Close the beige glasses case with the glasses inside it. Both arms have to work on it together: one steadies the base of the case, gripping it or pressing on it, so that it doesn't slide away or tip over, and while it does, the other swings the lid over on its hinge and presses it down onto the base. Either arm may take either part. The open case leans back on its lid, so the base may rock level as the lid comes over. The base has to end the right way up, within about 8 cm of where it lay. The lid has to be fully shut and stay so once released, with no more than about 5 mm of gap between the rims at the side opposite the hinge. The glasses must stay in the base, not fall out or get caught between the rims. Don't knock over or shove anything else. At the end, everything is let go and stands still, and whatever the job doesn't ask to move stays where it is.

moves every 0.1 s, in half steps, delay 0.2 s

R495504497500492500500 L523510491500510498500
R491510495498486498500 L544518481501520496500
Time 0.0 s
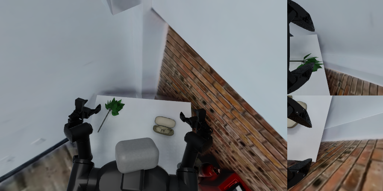C564 R584780357483559579598501521093e564772242 L418777371525557578595502468093e421772255

R495516491497482496500 L561528473501526494500
R493516491497480496500e547490477 L562532471501526496500
R495518491496482499500e549488477 L558532471499524496500e482498458
R497516490495482497500 L560532471499526494500e472494462
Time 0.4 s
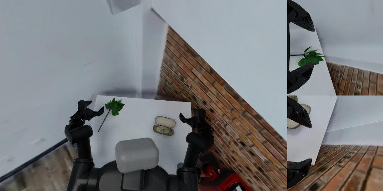C564 R582782356475559576595500531093e567772240 L427779368537555575589501455093e421773250

R493516491498480498500 L558530471501528496500
R495516491498482498500 L556532471501524496500
R495518491497484496500 L560532471499526496500
R493516491497482496500e539486488 L566532470499528494500e469490478
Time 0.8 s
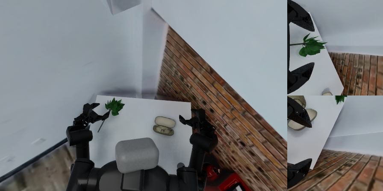C564 R580784354465561571590499544093e575770237 L440784363552552568580499439093e419772243

R490516489496482499500e539484490 L560530471499526494500e463488483
R495516491495482497500 L554532470500526498500
R489516492498480498500 L562532471501528496500
R493516491498480498500 L562530471501526494500
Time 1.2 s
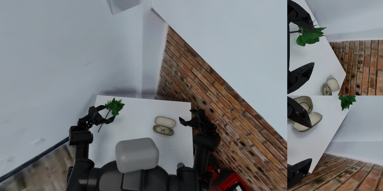C564 R578787353458563565583498555093e581767235 L452789358565550557567497426093e415771239

R493516491498480498500 L560532469499526494500e476492502
R491516491497480496500 L562530469499528496500e471490508
R491514493498482498500 L556530471500526498500
R491514493498482498500 L563526473501526496500
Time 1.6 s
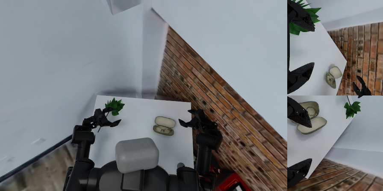C564 R576789351451564559576498565093e585765235 L463794353576546546554496416093e412770239

R491516493498480498500 L565526472501528494500
R491514493498482498500 L561526473499526494500
R493514493495482497500 L559526475501526496500
R491514491497480496500 L565526472501528496500
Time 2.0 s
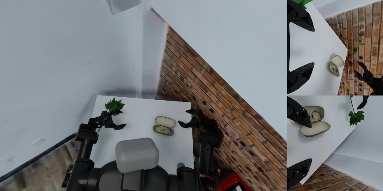C564 R574793349443566550565498576093e589763237 L476800347585544530535496406093e411770242

R491512493498482498500 L561526473501526496500
R491514493498482498500 L561526475501526494500
R491514493498480498500 L563528475501528494500
R491514493498480498500 L561524475501526496500e510500543
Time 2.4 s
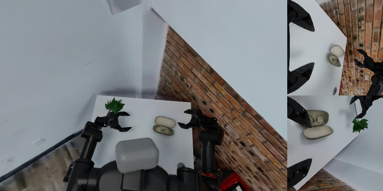C564 R572795347439568541554498584093e592761239 L488805341590541514517497401093e412770248

R491514493498480498500 L561524475501526496500e513498547
R491512493497482496500e527478516 L561524473501526496500
R493512493497484496500e528476514 L557522475499524496500
R497508496498488498500 L538514486499516496500
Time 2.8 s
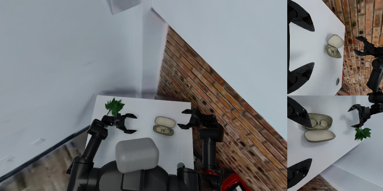C564 R570798346434569531541499591093e595759242 L500810336593538497498498400093e415770256

R495508497498490500500 L529512492502512498500
R495506497500492498500 L529514490502512498500
R495506497498492498500 L530512487500512498500e507494531
R498504498498492500500e519482507 L523512491500510500500e500492528
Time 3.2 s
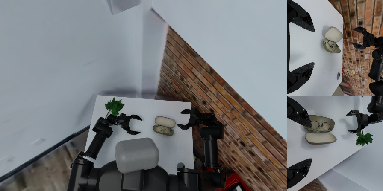C564 R569800345433570525533499594093e598756244 L508813333593535487486499401093e419770262

R500504500500494500500e521480505 L515508492502510500500
R502504498 L513506494500508500500
R497504496500496498500 L514504496
R498502498 L516502496500504498500
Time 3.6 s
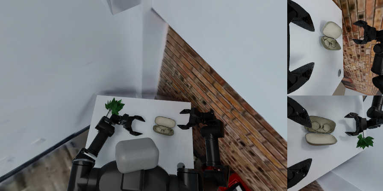C564 R568800344432570521529500596093e601754246 L512815331592535481479499402093e420769267

R498502500500496500500 L513504494502506498500
R500502498498496500500e513486506 L514504496502506498500e499492520
R500502500e515484506 L508504499e492492517
L502502498
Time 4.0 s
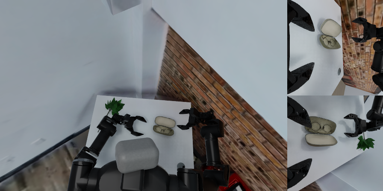C564 R567801344432571519527500596092e601753246 L514816330591534478476500403093e422769269

hold
hold
hold
hold
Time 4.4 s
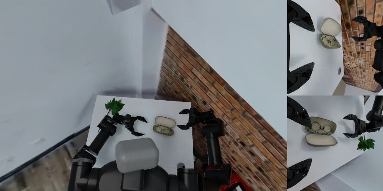C564 R568801344432571518526500597092e603752247 L515816329591534477475500403093e421768271

R475514510500498500460 L499498508
R453530521500498500460 L498498514
R440546519500498500464 L505502509
R447554512500500500481 L516508500
R458546506500500500495 L518512495
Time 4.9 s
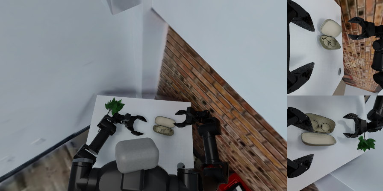C564 R563804346432571518525500597071e601753249 L515816331591534477475500403093e421768271

R458544502 L521516495
R454546501 L525518494e506496513
R456536490 L529520492e506496513
R467520481 L525518490
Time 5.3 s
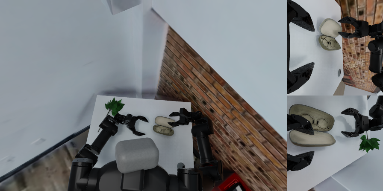C564 R555813348432571519526499597052e596757250 L518818330591533477476500403093e423768272

R481496479 L527516492
R484480476 L533512491
R490470473 L533512491
R494470473 L533510491
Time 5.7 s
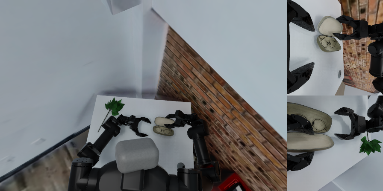C564 R548817345432571518526499597052e594759248 L524821329591533477476500403093e426768274

R495482482 L521508493e500494512
R495486482 L519506493e496494513
R495484481 L515506494
R497484480 L519502493
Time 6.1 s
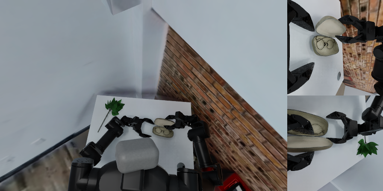C564 R546812341432571518526499597052e595758244 L529823327591534477476500403093e429768275

R498490486 L516500496
R498492488 L514502498
R498492488 L514502498
R498492486 L514502496e496494513
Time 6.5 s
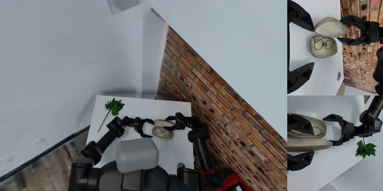C564 R546809339432571518526499597052e596758241 L532823326591534477475500403092e429767276

R498492488 L514504496e494492513
R496494488 L509502495
R497496490 L508502497
R499498492 L506498499
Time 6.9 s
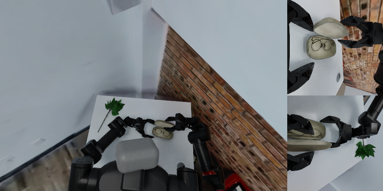C564 R545808337432571519526499597052e597758240 L535823326591534477475500403092e429767278

R499500496 L504498501
hold
hold
hold
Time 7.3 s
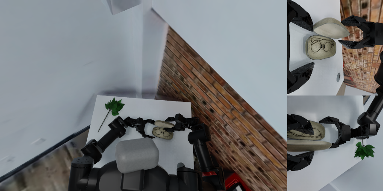C564 R545807336432571519526499597052e597758239 L535823326591534477475500403092e429767278

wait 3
R499500496 L500500500500500500467
R499498492 L500500500500500500467
R497494482 L500500500500500500472
R494488473 L500500500500500500486
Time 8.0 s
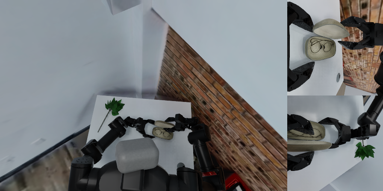C564 R545807335432571518525500597052e597758238 L536823326591534477475500403081e430766278

R490490461 L500500500500500500487
R489494453 L500500500500500500487e489494510
R489504451 Le488492512
R489510451
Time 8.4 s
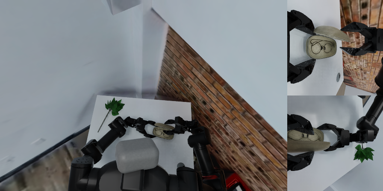C564 R543805329432571518525499597052e598757233 L536823325591534477475500403074e429766278

R489520455
R493522463
R495516477
R496514484
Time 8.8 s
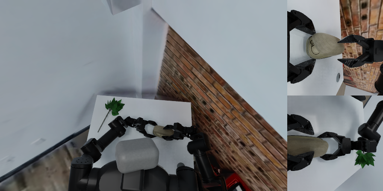C564 R541808320432571518525500597052e598756224 L536823326591534476475500403074e429766279

R497514490
R499516490 Le489494510
R499514492 Le490492512
R499512494
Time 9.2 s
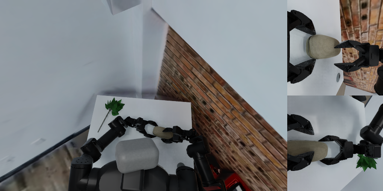C564 R540811317432571518525500597052e597756221 L536823326591534477475500403074e428765280

R500512498
R502514500
R502516498
R502518498
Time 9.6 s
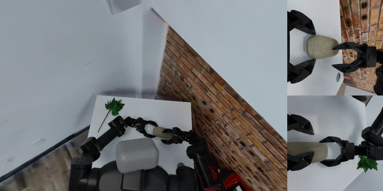C564 R539813316432571518525499597052e596756219 L536823326591534476475500403074e427765281

R503518495
R505516495
R505516495
R505516495
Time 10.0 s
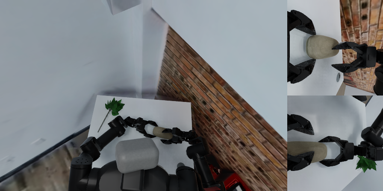C564 R539813316431570519524498597052e596756219 L536823326591534476475500403074e427765281

R505516495
R505516495
R505516495
R505516495
R505516495
R505516495
R505516495
R505516495
R505516495
R507496495 L498500500500500500519
R509476495 L496500501500500500519
R517452493 L475494508500500500516
R522436499 L453488513500498500508
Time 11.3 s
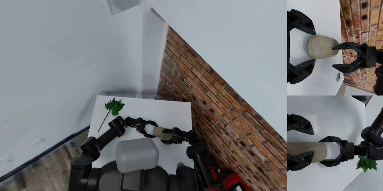C564 R539812315432571518525500597052e597756219 L536823325591534476475500403079e426764281

R530440498 L438478519
R534448497 L434472518
R530460498 L444472516
R530458498 L444456516
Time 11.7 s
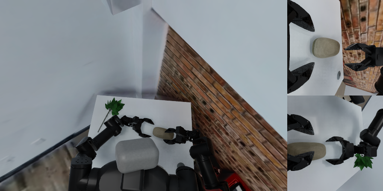C564 R544801314432571517525500597052e599753218 L527820328591534477475500403092e420763280

R532452495 L440436515
R526462500 L454442515
R516480502 L477464507
R508488501 L492476499
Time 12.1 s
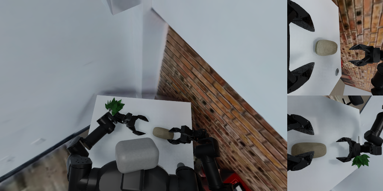C564 R549793312432571518525500597052e601751216 L516811331591534477476500403092e410761280

R508490499 L492480501
R506490501 L492484501
R506492501 L492486501
R504492501 L492486503
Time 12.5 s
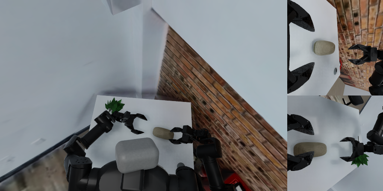C564 R551791312432571518525500597052e602750216 L514806331591534477476500403092e406759279

R504492501 L492486503
R504492501 L492488503
R504494501 L494492503
R502496502 L496496503
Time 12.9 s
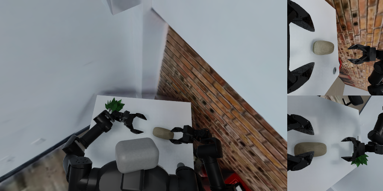C564 R551790312432571518525500597052e602750216 L514804331591534477476500403092e405758279

L498496500
L496496501
L498498502
hold
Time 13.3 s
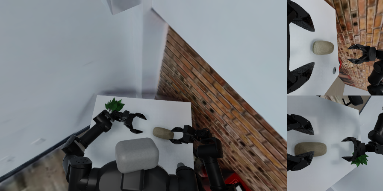C564 R552789312432571518525500597052e602749216 L513803331591534477476500403092e404758279

hold
hold
hold
hold
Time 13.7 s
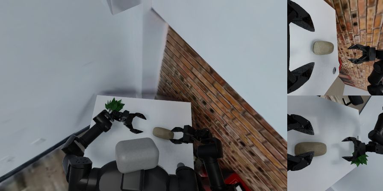C564 R552789312432571518525500597052e602749216 L513803331591534477476500403092e404758279

hold
hold
hold
hold
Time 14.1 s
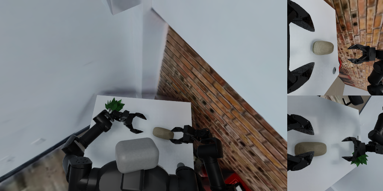C564 R552789312432571518525500597052e602749216 L513803331591534477476500403092e404758279

hold
hold
hold
hold
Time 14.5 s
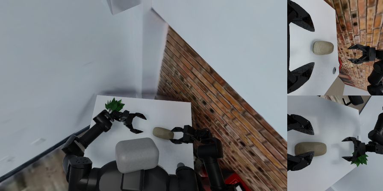C564 R552789312432571518525500597052e602749216 L513803331591534477476500403092e404758279

done
